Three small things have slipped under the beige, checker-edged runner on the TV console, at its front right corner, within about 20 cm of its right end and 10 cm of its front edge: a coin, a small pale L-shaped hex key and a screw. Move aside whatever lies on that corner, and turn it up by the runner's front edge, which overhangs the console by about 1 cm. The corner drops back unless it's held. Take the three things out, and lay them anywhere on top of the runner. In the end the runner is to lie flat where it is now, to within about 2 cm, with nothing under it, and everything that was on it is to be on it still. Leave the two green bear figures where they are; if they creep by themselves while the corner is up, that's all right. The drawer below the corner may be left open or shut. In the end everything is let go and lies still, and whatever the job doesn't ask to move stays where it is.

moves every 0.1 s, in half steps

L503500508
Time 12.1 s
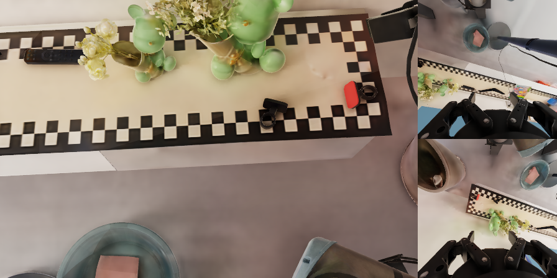C571 R556612333481587546408501460087 L388613259481588544408499462088

L514502530498504499500
L531508565494508498500
L554514609492516494500
L583526656486522492500
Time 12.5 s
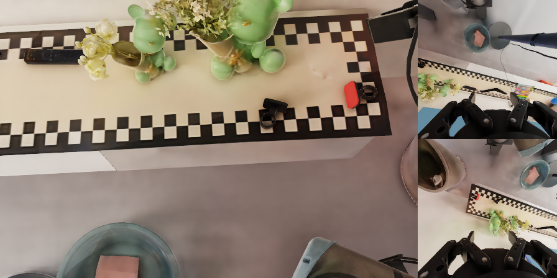C571 R556612333481587546408501460087 L391614266483589543406499465088

L616540695482526490500
L652560728478532491500
L629552684483526493500
L663572697481528494500
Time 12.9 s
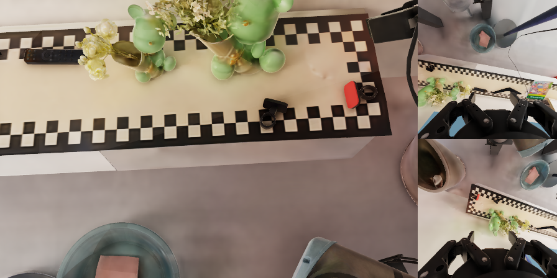C571 R556612333481587546408501460087 L405620290491592538403500476088

L698594708477532493500
L665580666481526494500
L709610680478530495500
L659586629484522498500
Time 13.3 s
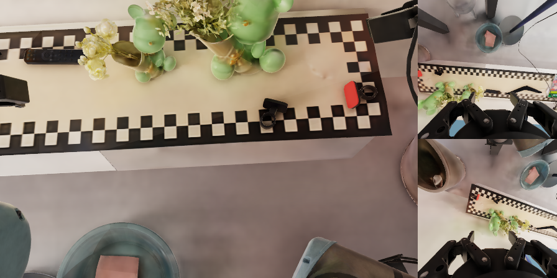C571 R556612333481587546408501460087 L427630312497595530401501487088

L706618644479526498500
L660594605486520498500
L713632619481524499500
L667604587486520498500
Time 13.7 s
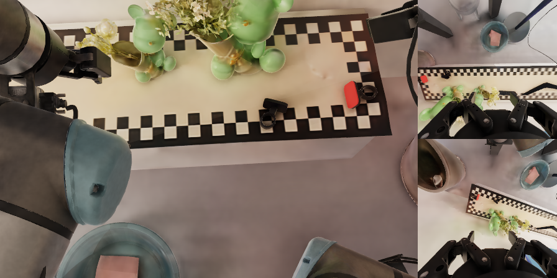C571 R556612333481587546408501460087 L448643326500597524400501497088

L719644593481524499500
L671614567485518500500
L718652569482524501500
L670620549487518501500
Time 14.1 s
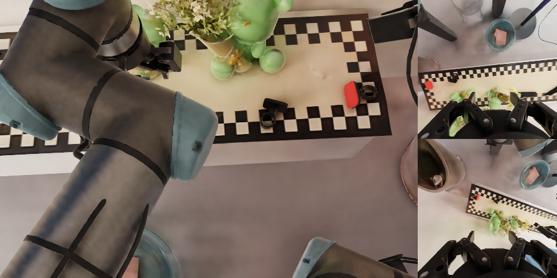C571 R556612333481587546408501460087 L471658336502599517400501505088

L711656544482522501500
L663622529487516501500
L697656521483520504500
L716678507483522504500
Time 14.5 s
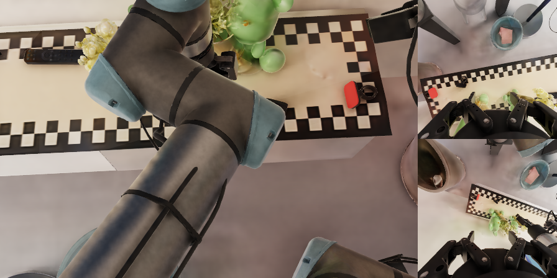C571 R556612333481587546408501460087 L493674340502599510401501513088

L674648503486518503500
L681658491485520505500
L667652483485518505500
L653642477488516504500
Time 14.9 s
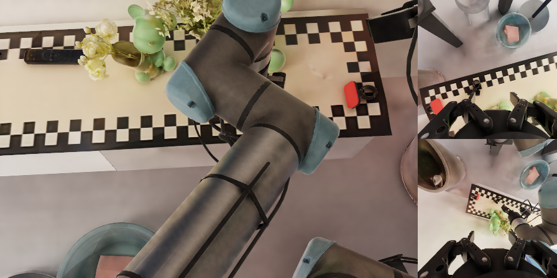C571 R556612333481587546408501460087 L515693340501600504402500521088

L622616477490512504500
L583580483493508501500
L550550488496506500500
L526528494
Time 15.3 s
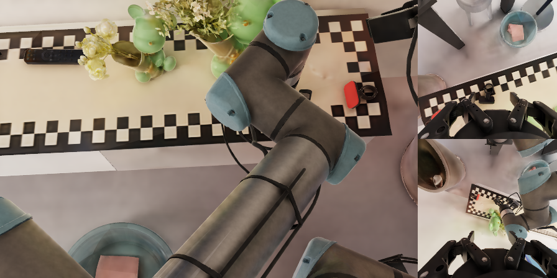C571 R556612333481587546408501460087 L527704338500600500403500525088

L514514497
L507508499
L504504500
hold
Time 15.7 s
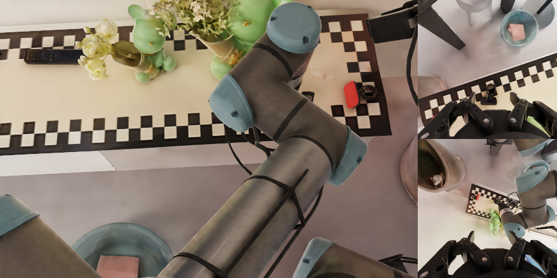C571 R556612333481587546408501460087 L528705338500600500403500526088

hold
hold
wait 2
L500512500500500500471
L500524500500502500471
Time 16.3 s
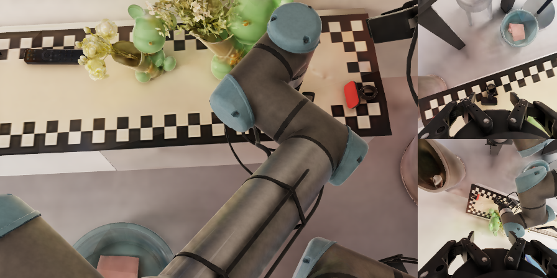C571 R556612333481587546408501460087 L528706338500600500404500526088

L500534500500504500471
L500544500
L500544500499506502480
L500546500499504502494
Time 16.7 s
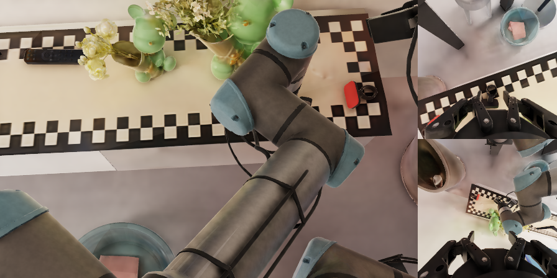C571 R556612333481587546408501460087 L529710338500600500404500528059

L498546499
L498546499
L498546499
L498536499500502500460
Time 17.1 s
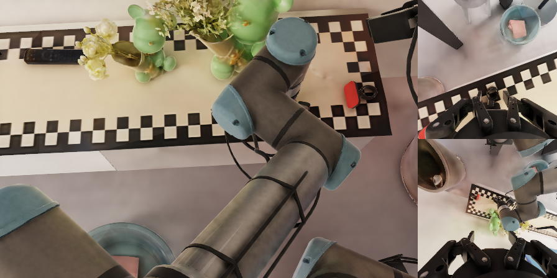C571 R556612333481587546408501460087 L529715338500600500404500529057

L498524499500500500460
L498514499500500500460
L498508499
L498506499500500500460
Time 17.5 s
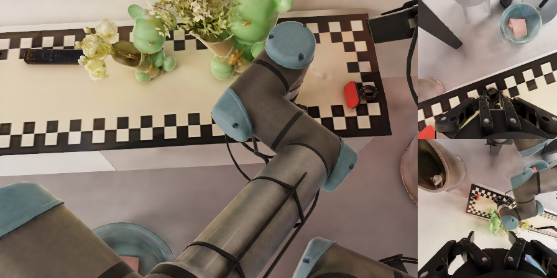C571 R556612333481587546408501460087 L529717338500600500404500529033

L498504499500500500468
L496504498500500500468
L496504498500500500468
L497502497
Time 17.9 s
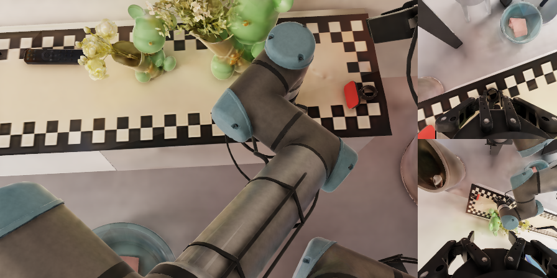C571 R556612333481587546408501460087 L529717338501600500404500529033

L497502497
L497502497
L497502497
L497492497
L497484497
L487460490
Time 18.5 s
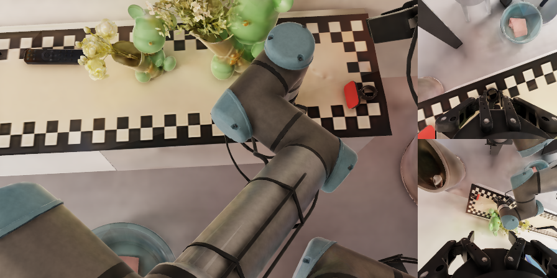C571 R556612333481587546408501460087 L529717338500600500404500529033

L478436484
L462412471
L445398460
L454416466
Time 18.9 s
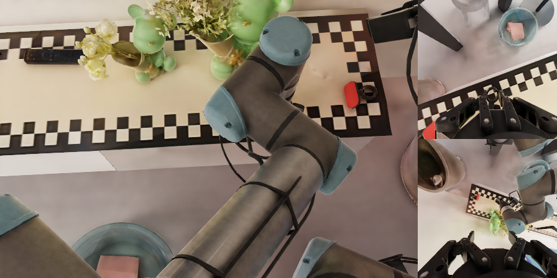C571 R556612333481587546408501460087 L525709335500600500404500529033

L465438475
L478462484
L488478493
L493486497
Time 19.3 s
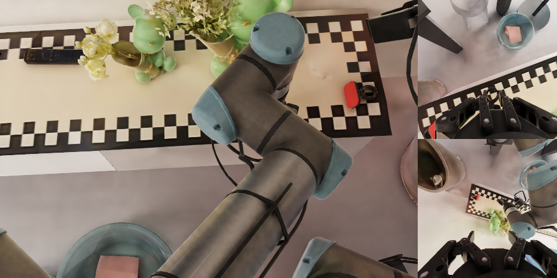C571 R556612333481587546408501460087 L522704332500600500404500529033

L496492498
L500496500
hold
hold
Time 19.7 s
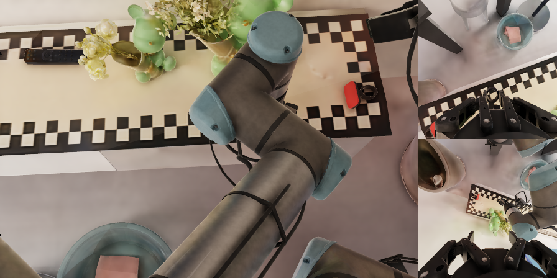C571 R556612333481587546408501460087 L521702332500600500404500529033

L502502501
L502502501
hold
hold
hold
L502504501
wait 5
L468504509500490500490
L392514526500460500490
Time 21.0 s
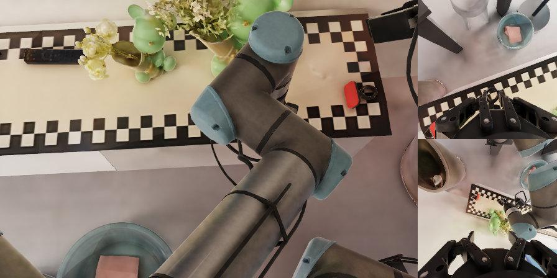C571 R556612333481587546408501460087 L521703333500600500404500528033

L287528544499422502490
L299526540500426500490
L225532537500400500490
L284524525500422500490
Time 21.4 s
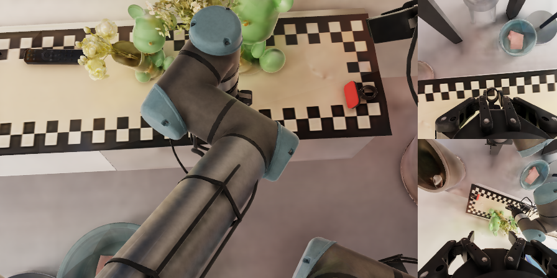C571 R556612333481587546408501460087 L500706337500600500400500502033

L235532513500402500490
L297524504500426500490
L276526492500416500490
L307522485500428500490
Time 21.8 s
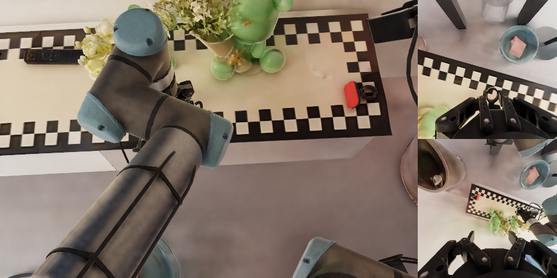C571 R556612333481587546408501460087 L472710339500600499406500467033

L355516485502446501490
L403508488502464501490
L447502493502480501490
L471500497500490500490
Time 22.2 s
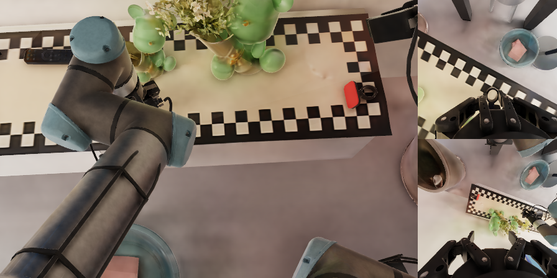C571 R556612333481587546408501460087 L455712337500600500415500447033

L486498498
L492498499
L496496498
hold
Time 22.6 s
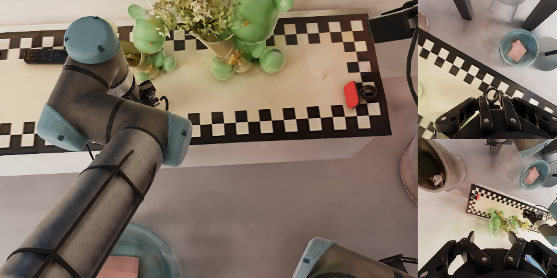C571 R556612333481587546408501460087 L454712337500600500416500445033

hold
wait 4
L502514501
L502526501
L501538503
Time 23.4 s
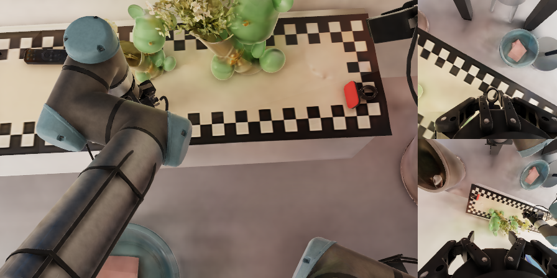C571 R556612333481587546408501460087 L454712337500600500416500446033

L500538500
L500536500
L498532499
L498524499500500500520
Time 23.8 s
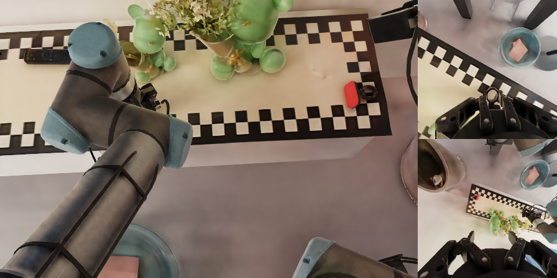C571 R556612333481587546408501460087 L454716337500600500416500446033

L498518499500500500520
L498512499500500500520
L498508499500500500520
L498504499499500502519
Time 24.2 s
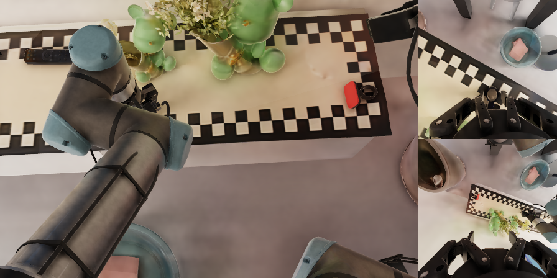C571 R556612333481587546408501460087 L454718337500600500416500446050

hold
L498482499
L498460499
L519430486505490493494
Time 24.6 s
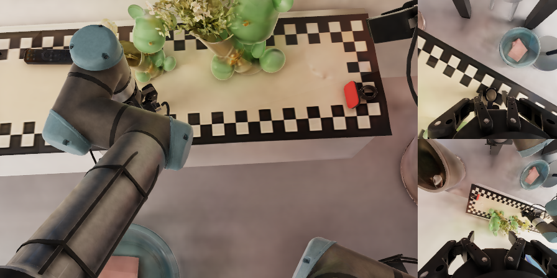C571 R556612333481587546408501460087 L454717337500600499416499446052

L538404472512482488494
L560394455517472479487
L575392440522466474487
L584394433523462471484
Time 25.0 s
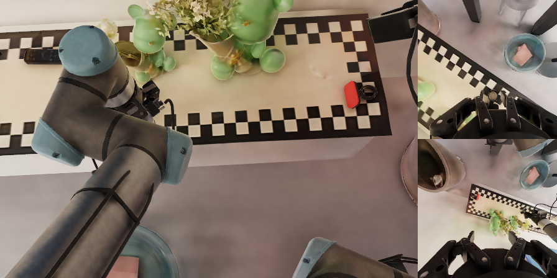C571 R556612333481587546408501460087 L460706332506600506422508438045

L588396428525460471487
L589396426526458470484
L592398425526456470487
L569420442519466475491
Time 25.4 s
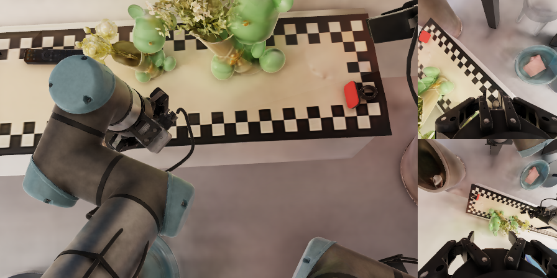C571 R556612333481587546408501460087 L470694324516597518436524427031

L549444460514478482493
L527466477508488490500
L514480488504494495500
L507488494
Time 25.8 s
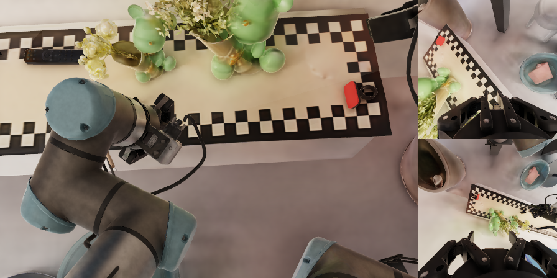C571 R556612333481587546408501460087 L474689320520595523443530424026

L503492497
L503494499
hold
hold
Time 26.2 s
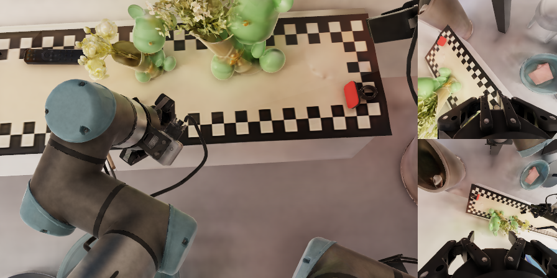C571 R556612333481587546408501460087 L475688320520595524443531424026

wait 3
L501504503
L510512508503496499500
L521524517507490499500
L537540526512482496500
L554554531517476496500
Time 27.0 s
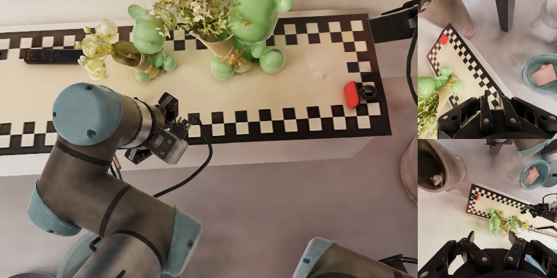C571 R556612333481587546408501460087 L477690322520594527446533423026

L568566535523468492500
L581572536526464489500
L589576530528458484500
L596574525531454478500
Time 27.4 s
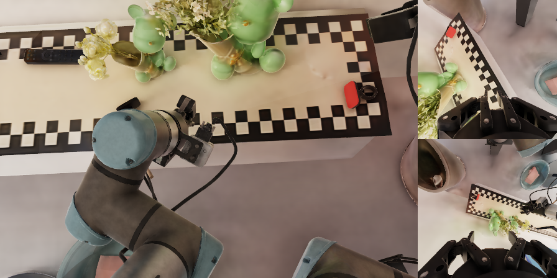C571 R556612333481587546408501460087 L485697326518591537457542420026

L598570515533452473500
L596564503533452466500
L592556493533452462500
L585546483533454457500
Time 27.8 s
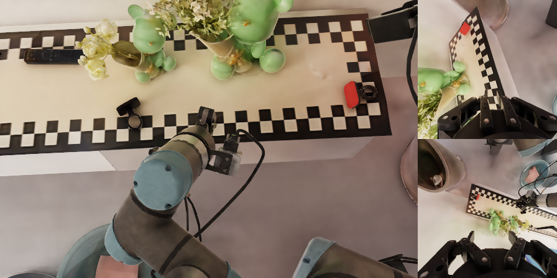C571 R556612333481587546408501460087 L498706328520581555481558421026

L575536475529456456500
L565528469527460455500
L553520466523464455500
L541514465519470460500
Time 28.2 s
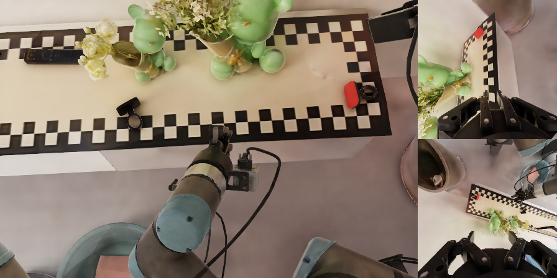C571 R556612333481587546408501460087 L506709325523571567504568427026

L530508469515476465500
L519506475511482474500
L511504483507488483500
L506504490504492491500
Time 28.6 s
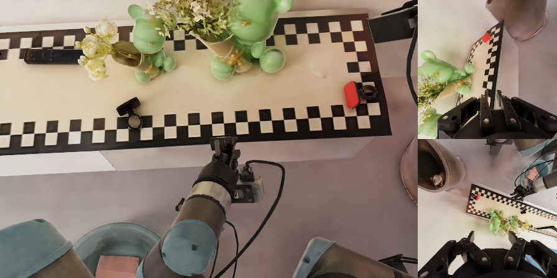C571 R556612333481587546408501460087 L509710322525563574520571432026

L503504493502496496500
L502502496
hold
hold
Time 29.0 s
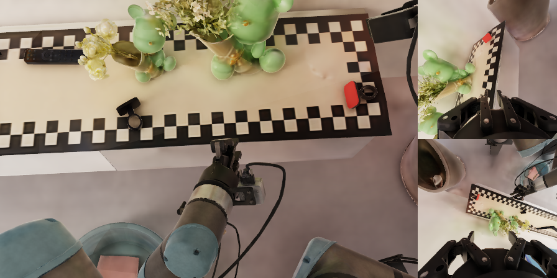C571 R556612333481587546408501460087 L510710321525562574522571433026

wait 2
R503506503499498497500
R513520516498492495500
R527546535496484490500
R545578558492474482500
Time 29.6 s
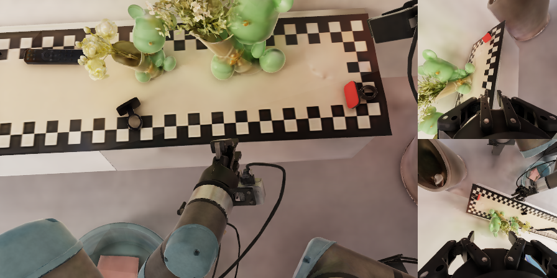C571 R557614334481587545409502459087 L510710321525562574522571433026

R561612577488462476500
R575646592484452470500
R582678599482442464500
R587706599479432463500
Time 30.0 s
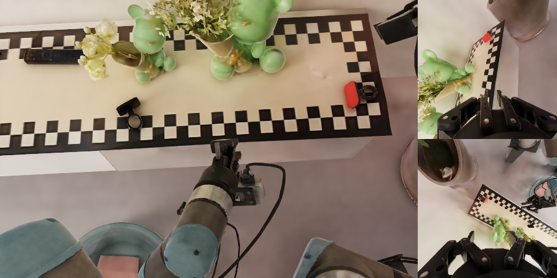C571 R565627343484591538417509444087 L510710321525563574522571433026

R588730591477426462500
R566684566480440470500
R562696554479438472500
R559706542477434473500
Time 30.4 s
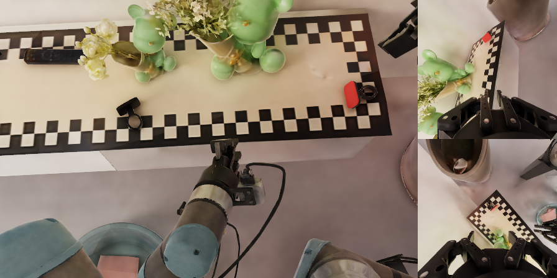C571 R574652354489596526437513423087 L510710321525563574522571433026

R558726533475428472500
R554738520472422473500
R549734507473422476500
R541718495474426480500
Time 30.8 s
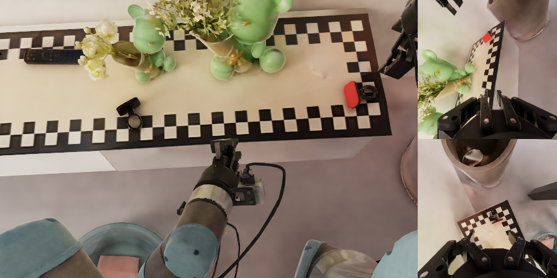C571 R582682358495599512468509406087 L510710321525563574522571433026

R532690485476436484500
R525656482479446487500
R516614483484460491500
R510574487489474495500
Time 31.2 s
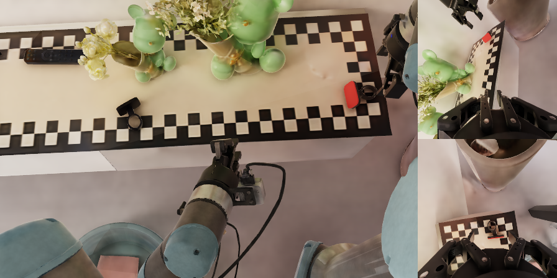C571 R585701356499600502492502400087 L510710321525562574522571433026

R506542492494486498500
R502522494496492498500
R501512498
R501506498
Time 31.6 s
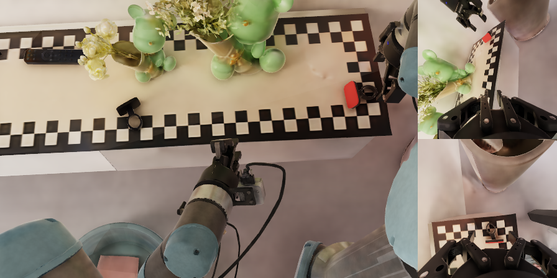C571 R586705355500600500496500400087 L510710321525562574522571433026

R500504500
hold
hold
hold
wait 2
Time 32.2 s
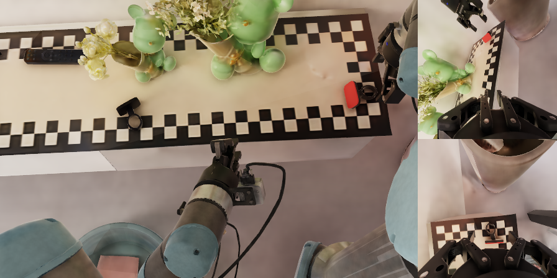C571 R586706355500600500497500400087 L510710321525562574522571433026

R500510500500498500469
R498522499500496500469
R498534499500494500469
R497544497500492500490
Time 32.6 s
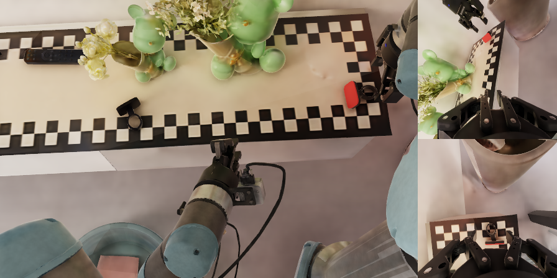C571 R586707355500600500498500400078 L510710321525562574522571433026

R497548497500492500479
R497538497500494500494
R497538497
R497540497
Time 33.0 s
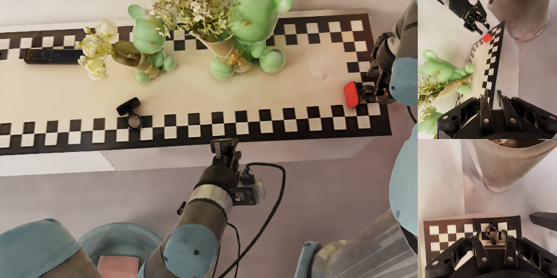C571 R585712355500600500501500400056 L510710321525562574522571433026

R499532497
R499534497
R499536497
R498528499500498500460
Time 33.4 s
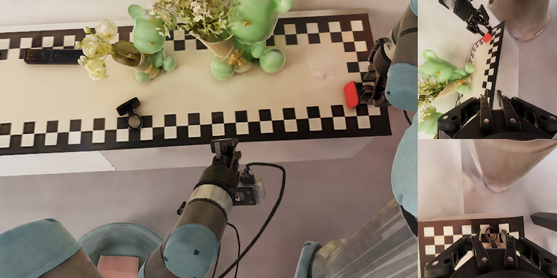C571 R585716355500600500501500400056 L510710321525562574522571433026

R500522500500498500460
R500514500500498500460
R501508498
R501504498500500500460
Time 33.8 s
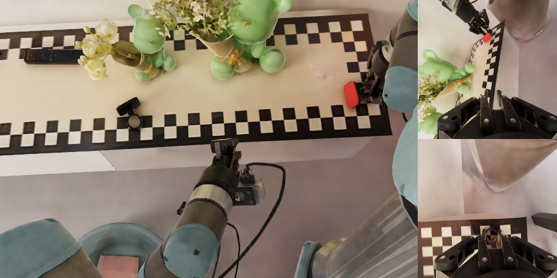C571 R585718355500600500502500400032 L510710321525562574522571433026

R499504497499500502468
R499502497499500502468
R499502497499500502468
R499502497
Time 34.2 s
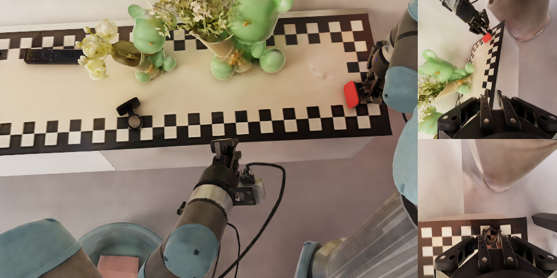C571 R585718355500600500502500400032 L510710321525562574522571433026

R500502496
R500502496
R500502496
R500492496
R500484496
R492460503
R486440514
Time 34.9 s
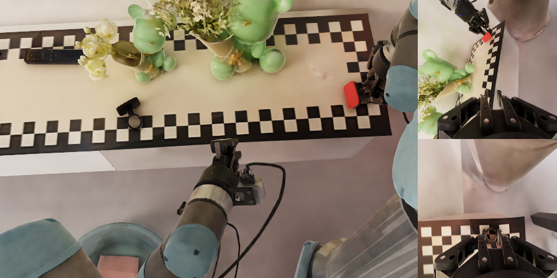C571 R585717355499600500502500400032 L510710321525562574522571433026

R468420536
R451408555
R437402569
R428398580
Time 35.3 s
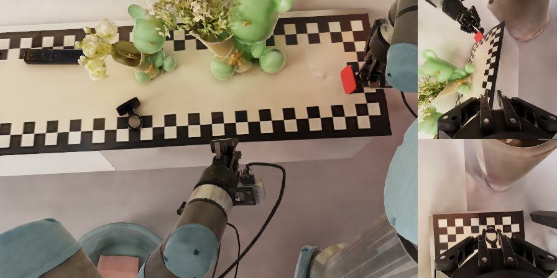C571 R580707361499600500502500400032 L510710321525562574522571433026

R422396584
R420396588
R437420567
R457448545
